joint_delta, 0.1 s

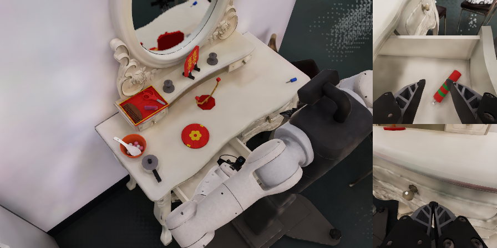R joints 29 41 -90 -109 32 -15 -2, 229 -281 73, 79 29 -54, 34 -94 0, 0. L joints 62 -12 3 -128 -18 16 -5, 168 102 91, 16 -59 -79, -99 -12 -11, 39. Camera -124 614 1357, 41 -33 -85, -63 -77 0

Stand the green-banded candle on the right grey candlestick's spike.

L481491496511525505446501
